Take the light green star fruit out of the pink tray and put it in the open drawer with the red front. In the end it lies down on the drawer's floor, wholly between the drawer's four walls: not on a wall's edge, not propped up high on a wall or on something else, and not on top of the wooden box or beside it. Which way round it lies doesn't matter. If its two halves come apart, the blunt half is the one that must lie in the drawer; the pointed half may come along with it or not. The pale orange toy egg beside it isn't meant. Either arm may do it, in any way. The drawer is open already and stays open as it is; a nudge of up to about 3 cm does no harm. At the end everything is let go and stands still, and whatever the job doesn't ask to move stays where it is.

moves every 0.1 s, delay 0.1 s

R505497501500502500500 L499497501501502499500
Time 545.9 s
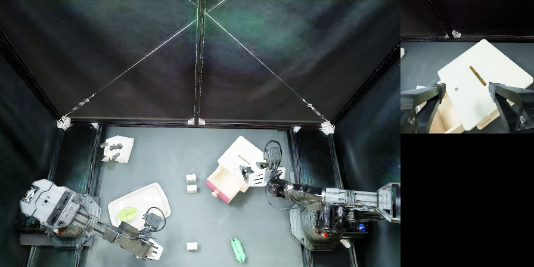C564 R552775353459563566409470472063 L450809285481597518410475535063

R510494502499504500500 L500494501501504498500
R514492503499505500500 L500491502501506497500
R513491504500505500500 L500490502501506497500
R514494504500505500500 L500490502501506497500
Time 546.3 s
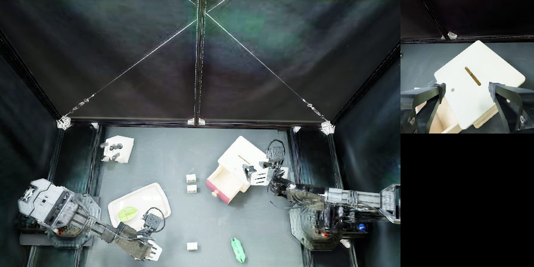C564 R555774354462564567407470477063 L449807285483597520411476539063

R515497504500505500500 L500491502502506497500
R517499504500506500500 L499491503502506497500
R517500504500506500500 L499491503502506497500
R517500504500506500500 L500490503501506497500
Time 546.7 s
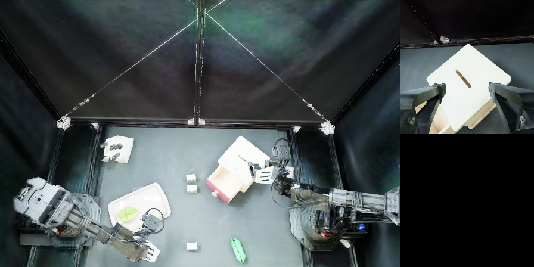C564 R562773355467564569406470484063 L448805286487596523413478545063

R518501504500506501500 L500490503501506497500
R518501504500506501500 L500490503502507497500
R513500504500505500500 L500492503502505497500
R513501504500504500500 L500493502502505497500
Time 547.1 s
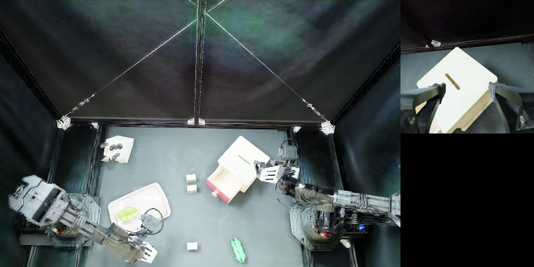C564 R567774357472564571405470489063 L448803287491596526416479550063

R514502503500505500500 L500492502501506497500
R516502504501505500500 L500492503502506497500
R517503504501505500500 L499492503502506497500
R517502504501505500500 L500492503502506497500
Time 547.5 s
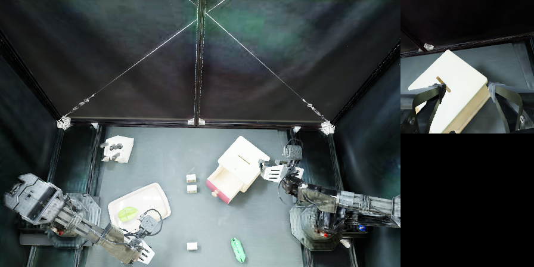C564 R572775358475564573405470494063 L447802287494596528418480554063

R517502504500506500500 L499492503502506498500
R517502504501506500500 L499492503502507498500
R513502504500504500500 L500493503502505498500
R507501502 L498491505504509497500
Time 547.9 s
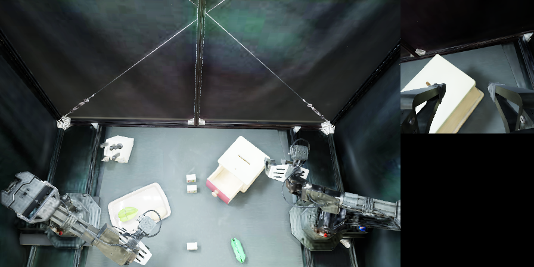C564 R577775359479564574405469500063 L446800288498595530421480558063

R503501501 L496488507506513496500
L496488506506513496500
L495488507507514496500
L494488509508515495500
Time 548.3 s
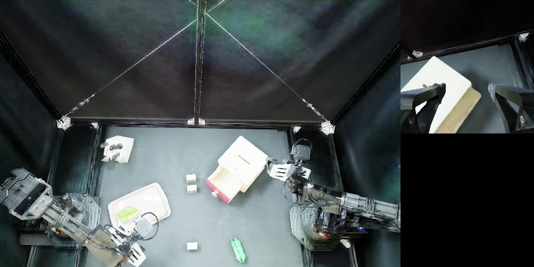C564 R578775359480564574405469501063 L444797290506593536429478567063

L495489507507513496500
L494490508508513497500
L494490510509514497500
L495491508508512497500
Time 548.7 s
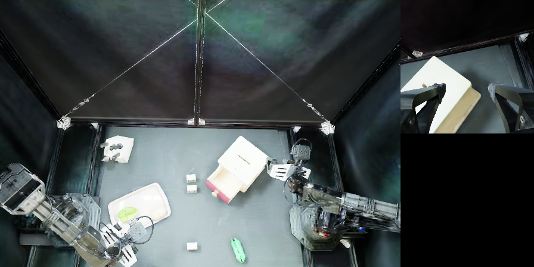C564 R578775359480564574405469500063 L442794292516589543440474576063

L495492509508511498500
L495492509508511498500
L495493509508511498500
L496494506507509498500
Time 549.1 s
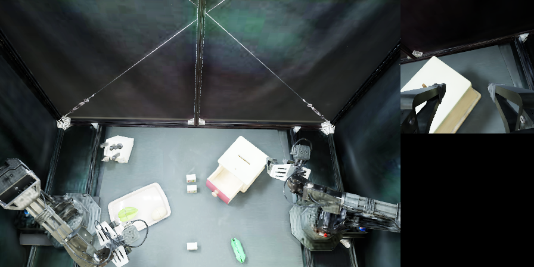C564 R578775359480564574405470500063 L439792295524585548450469581063

L496495507507507498500
L497496507506507498500
L497497507506506499500
L498497507506506499500
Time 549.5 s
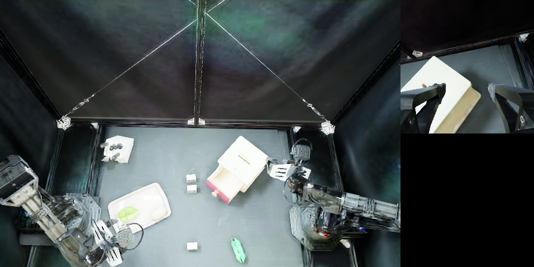C564 R578775359480564574405470500063 L437791297529581551456464582063

L497497507506506499500
L497498506505505499500
L499498503503503499500
L500499504503503499500
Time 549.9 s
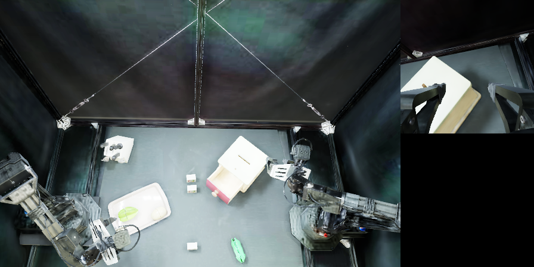C564 R578775359480564574405470500063 L436791298533578553461460583063

L501500504504503499500
L501501504504503499500
L501501504504503499500
L500501504504503499500
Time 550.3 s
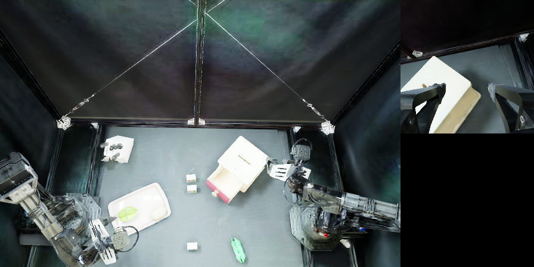C564 R578775359480564574405470500063 L435791300535576554464457583063

L500502504503502499500
L500502504504502500500
L501502503504503499500
L501502503504503499500
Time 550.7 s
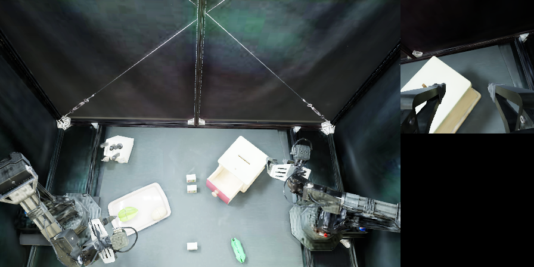C564 R578775359480564574405470500063 L435792301537574556465455582063

L500502503503503499500
L500502503503502500500
L500502504503503500500
L501501503503502500500
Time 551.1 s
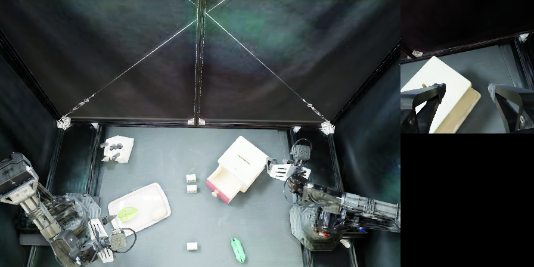C564 R578775359480564574405470500063 L434793302539573557468453582063

L502500501
L502500501
hold
hold
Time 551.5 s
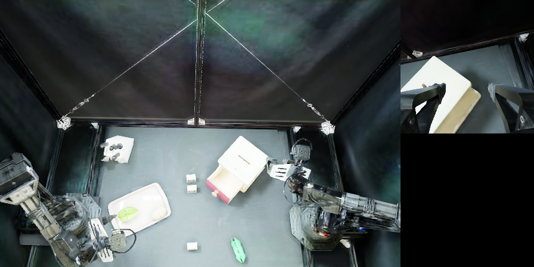C564 R578775359480564574405470500063 L434793302539572557469452582063

hold
hold
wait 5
L498504504
L496508507
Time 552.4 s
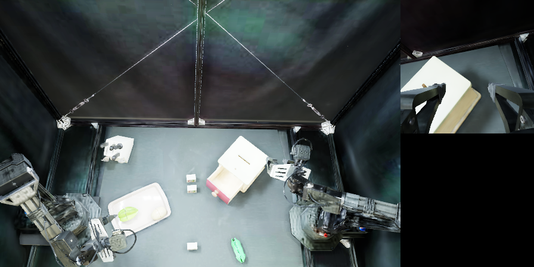C564 R578775359480564574405470500063 L435793302539572558469451582063

L495512510
L494513511
L496511509
L499511510500499500500
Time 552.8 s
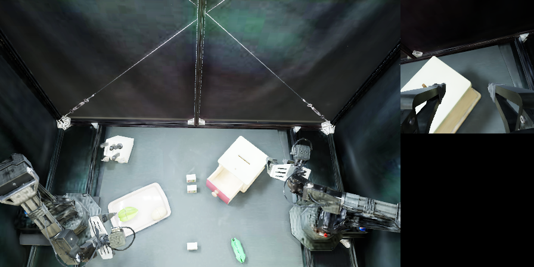C564 R578775359480564574405470500063 L433797305540572557469452582063

L502512511
L503513513
L504513513
L503511511
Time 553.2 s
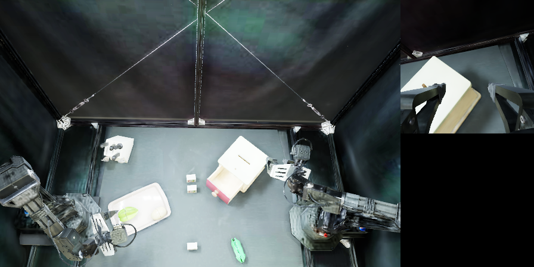C564 R578775359480564574405470500063 L434801308540572557469452582063

L503511511
L504512512
L505512512
L504511512
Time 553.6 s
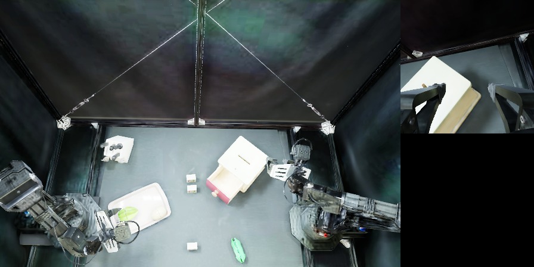C564 R578775359480564574405470500063 L436805311540572557469452582063

L504510510
L501507508501499500460
L499504505500499500460
L498501504500499500460
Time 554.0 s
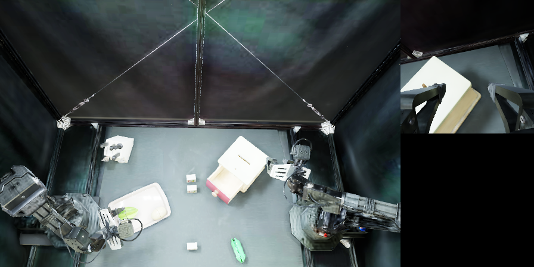C564 R578775359480564574405470500063 L437807313541571557469452582033

L498501503500499501468
L498501503500499501468
L498501502500499500468
L499488502
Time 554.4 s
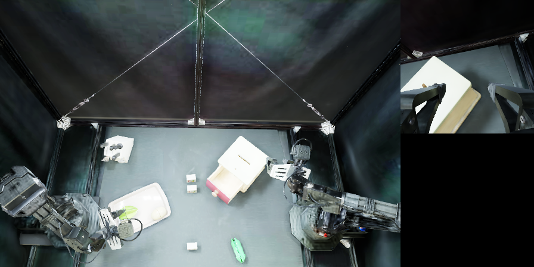C564 R578775359480564574405470500063 L437807313541571557469452582033

L499476500
L510459501494497500490
L521450502488495499490
L535451509484491498490
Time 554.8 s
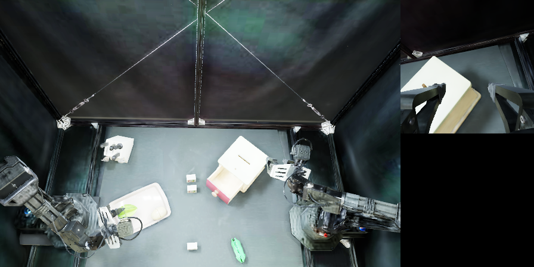C564 R578775359480564574405470500063 L441794314539575553469456584033

L544456513482490498490
L539470510485492497490
L529481507489494497490
L522487503492497497490
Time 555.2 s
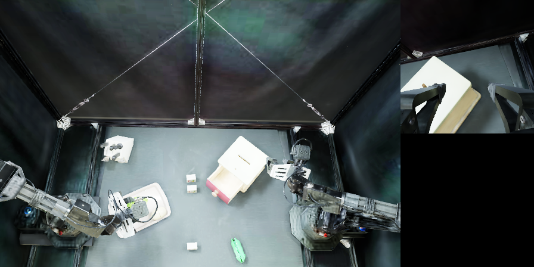C564 R578775359480564574405470500063 L451785317535582545461469587033

L521489503493498498490
L521489504493498498490
L520489504493498498490
L521489504494498497490
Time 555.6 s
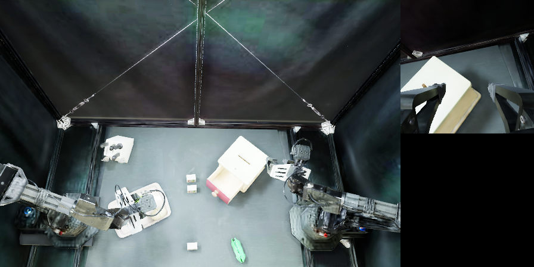C564 R578775359480564574405470500063 L457783318533585540459475588033

L519489505494498497490
L520490504494498498490
L521490505494497498490
L522490506494497497490
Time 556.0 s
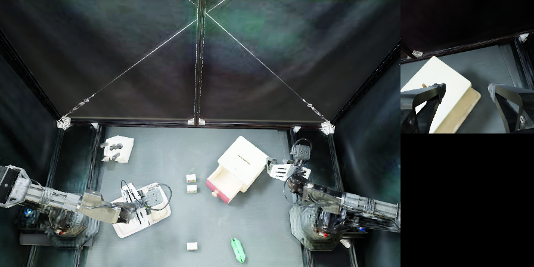C564 R578775359480564574405470500063 L461782320532588536457480588033

L521489506494497497490
L521489507494497497490
L522489506494497497490
L522489507494497497490
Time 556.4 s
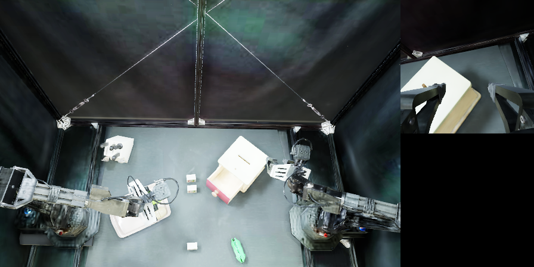C564 R578775359480564574405470500063 L467781322530590531454486588033

L521489506494498497490
L521489506494498497490
L521489507494497497490
L522489508494497497490
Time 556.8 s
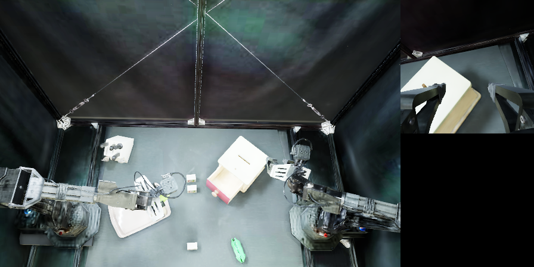C564 R578775359480564574405470500063 L472780323529592526452491587033

L522489508494497497490
L522488509494497497490
L521488508494497497490
L522487508495497497490
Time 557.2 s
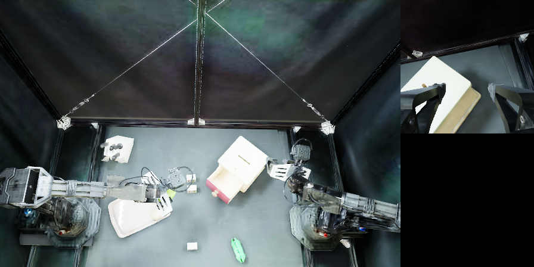C564 R578775359480564574405470500063 L478779325527594521449496586033

L520488507495497497490
L520489508495498497490
L521488509495497497490
L521488510495497497490
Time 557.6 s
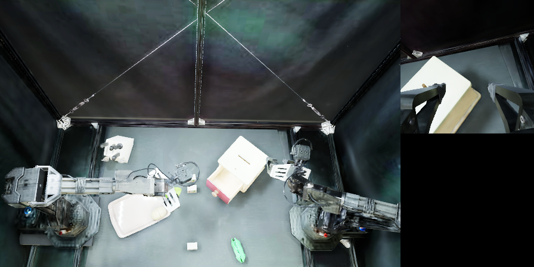C564 R578775359480564574405470500063 L483779326526595516446501584033

L521488510495497497490
L522487509495497497490
L522487510495497497490
L522487509495497496490
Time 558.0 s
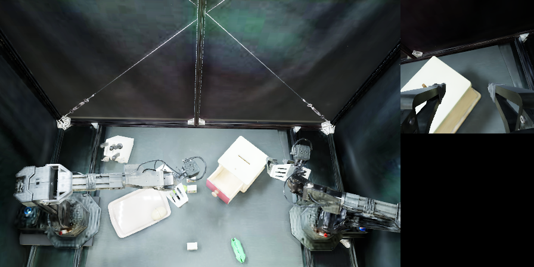C564 R578775359480564574405470500063 L489779328524597510443505582033

L520486509495498496490
L520487510496498497490
L521487510496498497490
L522486510495497496490
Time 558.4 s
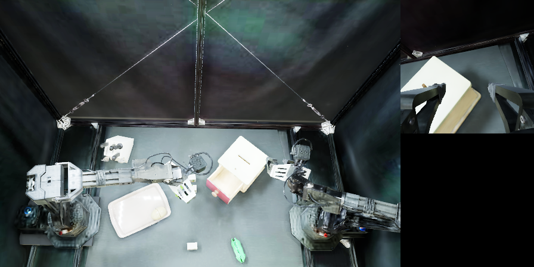C564 R578775359480564574405470500063 L494778330522597506441509580033

L521486510495497496490
L521486511496497497490
L522486511496497497490
L522486510495497496490
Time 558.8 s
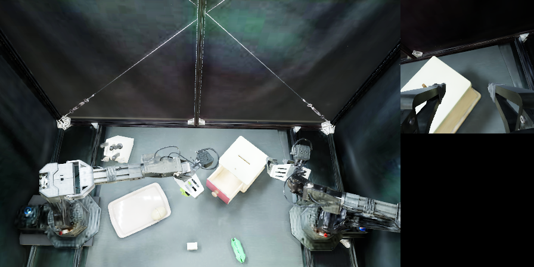C564 R578775359480564574405470500063 L499779332520598501438512577033

L520485510496498496490
L520485511496498496490
L520485510496498496490
L521485511496497496490
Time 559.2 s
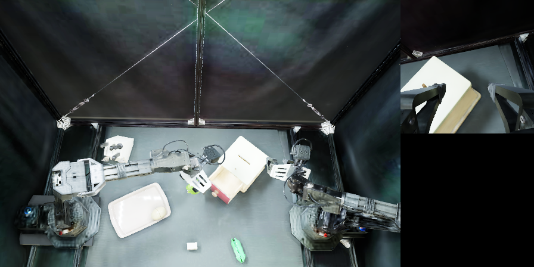C564 R578775359480564574405470500063 L504779334519598496435516575033

L521486511497497496490
L521485511496497496490
L521484511496497496490
L520485511496497496490
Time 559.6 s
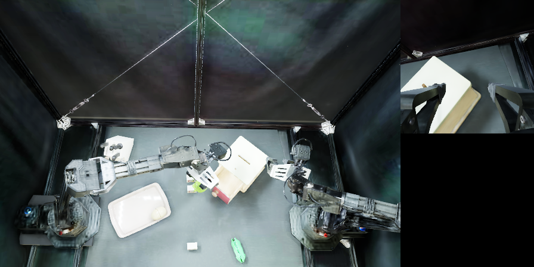C564 R578775359480564574405470500063 L510779336517598492433518572033

L519483511497497496490
L514483508498498495490
L512484508498498495490
L513485508498498495490
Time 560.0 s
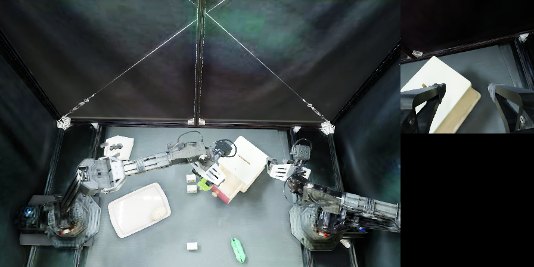C564 R578775359480564574405470500063 L515780337516598488431520570033

L514486509498498495490
L513485509498498495490
L512485510499498495490
L512486508499498496490
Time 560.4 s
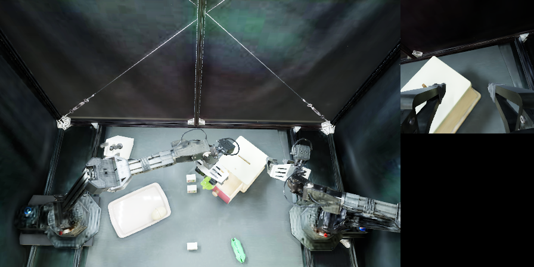C564 R578775359480564574405470500063 L517781339516598486430521568033

L512486506499498496490
L511486504498499496490
L510487504498499495490
L510487503498499495490
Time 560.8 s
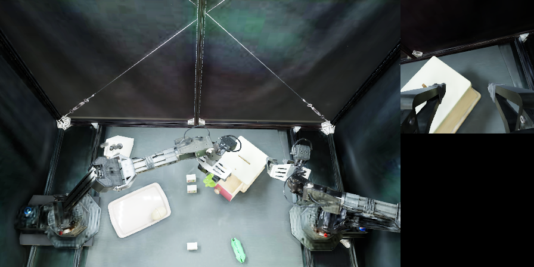C564 R578775359480564574405470500063 L519781341516598485429522567033

L509488502499499496490
L509489500499500496490
L509490499499500496490
L509488498499500495490
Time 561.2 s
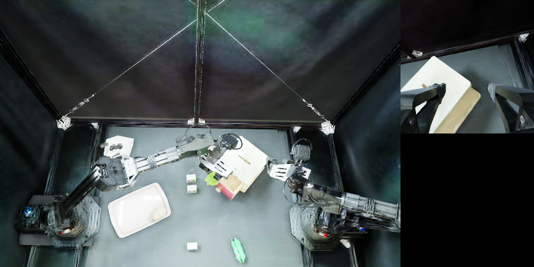C564 R578775359480564574405470500063 L520781342516598485428522566033

L509490498498500496490
L509490497498500496490
L509491497498501496490
L510490496499501496490
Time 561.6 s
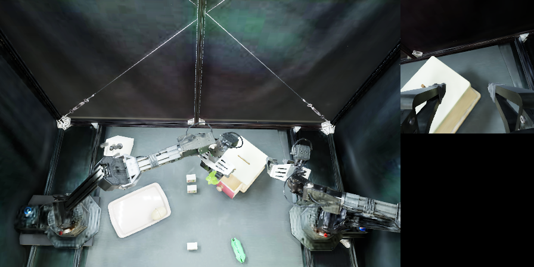C564 R578775359480564574405470500063 L522781343516597484427523564033

L510491497499501496490
L509491495498501496490
L509492494498501496490
L508492494498501497490
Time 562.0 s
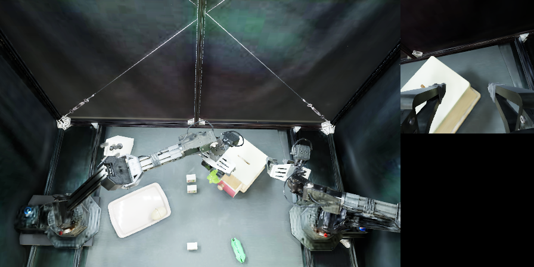C564 R578775359480564574405470500063 L522781344516597483426523563033

L508492492499502496490
L507492491499502496490
L507491491499502496490
L507491491499502496490
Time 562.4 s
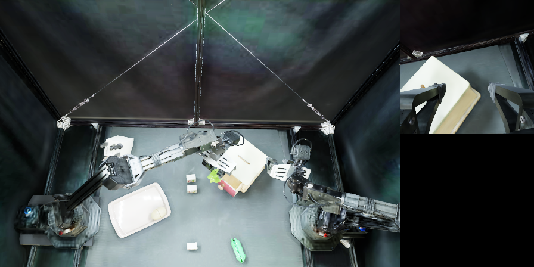C564 R578775359480564574405470500063 L523781345516597483426523563033

L506491491499502496490
L506491491499502496490
L507492491499502496490
L507492490499502496490
L506491491499502496490
L503489491499502496490
L500487492499502496490
L497485490499502496490
L496484490500502496490
L496484491500502496490
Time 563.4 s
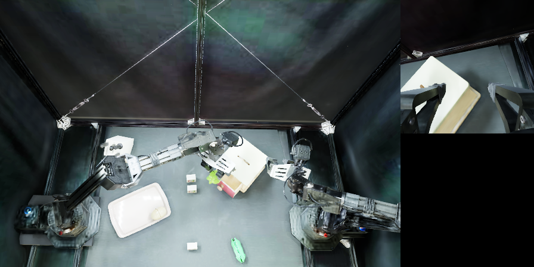C564 R578775359480564574405470500063 L521781343516597482426524563033

L496484491500502496490
L497485492501502496490
L498484492501502496490
L498485492501502496490
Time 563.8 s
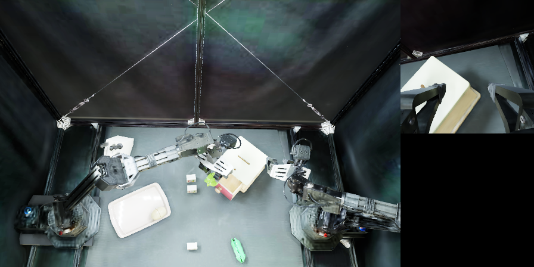C564 R578775359480564574405470500063 L519781341515597481426524563033

L498485493501502496490
L499483494501502495490
L500482495501501495490
L500482495501501495490
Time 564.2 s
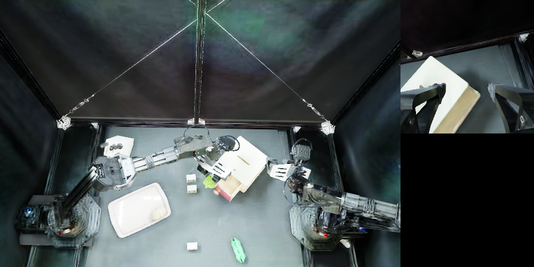C564 R578775359480564574405470500063 L518781339515597481426524563033

L500482496501501495490
L500483495501502495490
L500482495500501495490
L500482495500501495490
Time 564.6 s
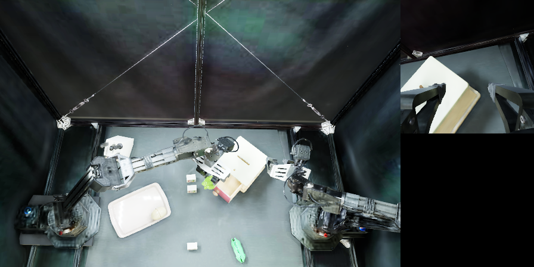C564 R578775359480564574405470500063 L517782338515597481426524563033

L500482496501501495490
L500482495501502495490
L500482495501501495490
L500482496501501495490
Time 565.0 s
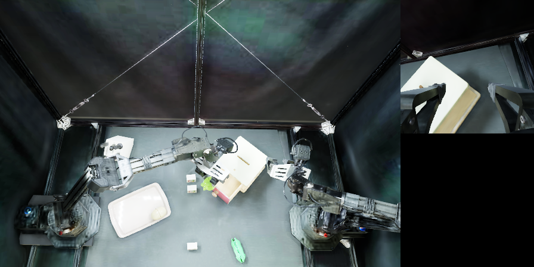C564 R578775359480564574405470500063 L516782337515597481426524563033

L500482496501501495490
L500481495501501495490
L501481497501501495490
L502482498501501495490
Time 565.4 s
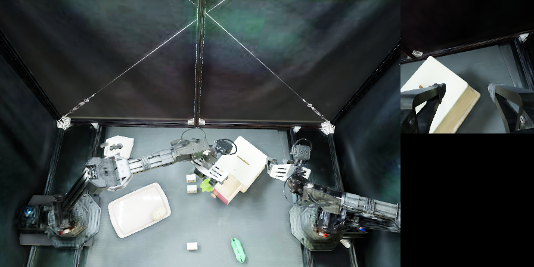C564 R578775359480564574405470500063 L515782336515597481426523563033

L502481498501501495490
L502482498501501495490
L502482498501501495490
L500500500500500500490
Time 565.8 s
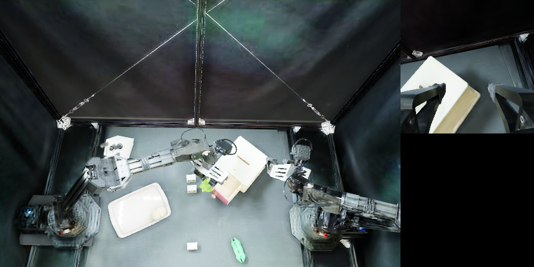C564 R578775359480564574405470500063 L515782336514597481426523563033

hold
hold
L502493502
L502493503
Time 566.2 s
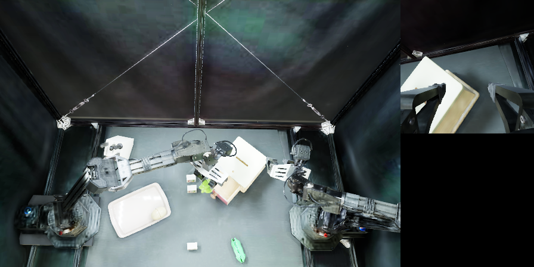C564 R578775359480564574405470500063 L515783335513597481426522563033

L502493502
L502493502
L502493502
L502493502
L502493502
L502493502
L502493503
L502492501
L502493502
L502492502
L502488502
L502483502
L502479502
L503477503501500496490
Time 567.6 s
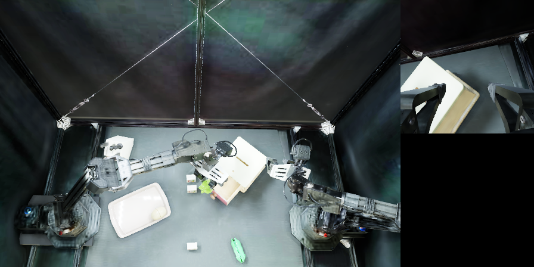C564 R578775359480564574405470500063 L514782335511597480426521564033

L504476503501500495490
L504476503501500496490
L504475503501500496490
L504475504501500496490
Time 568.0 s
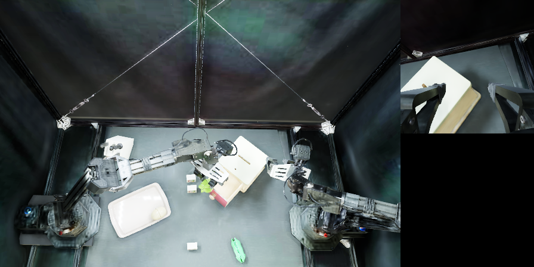C564 R578775359480564574405470500063 L514780335510598480426520564033

L506472504501500494490
L506472504500500494490
L507471505501499494490
L508470506503499493490
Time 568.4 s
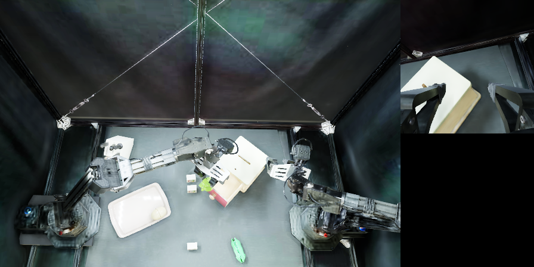C564 R578775359480564574405470500063 L515776335510598481426520564033

L511470509504498491490
L515471510505498490490
L513475510505499491490
L511479508504499492490
